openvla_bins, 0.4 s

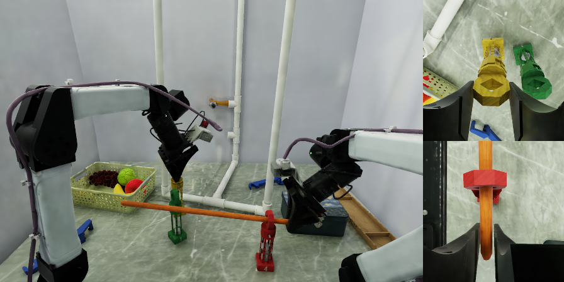R 191 202 568, -72 64 25, 1 -36 93, 12. L -107 97 697, 34 79 52, 40 38 -83, 38. Camera 520, 0 -94 -35

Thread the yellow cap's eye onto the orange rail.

128 128 128 128 128 128 0 90 132 113 127 146 139 0
